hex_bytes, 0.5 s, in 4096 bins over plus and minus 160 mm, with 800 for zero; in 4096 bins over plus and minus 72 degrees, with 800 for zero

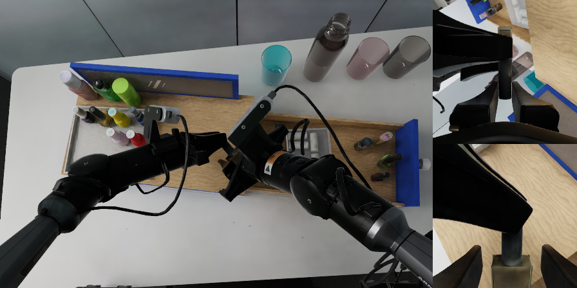R -10 595 114, -52 78 34, 64 10 76, 50. L -41 572 138, 83 41 37, -53 78 33, 16. Camera 780, -7 97 22, 100 7 0

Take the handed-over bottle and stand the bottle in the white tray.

65993252279A8949288F64EE8483A67BB6E2906E7F
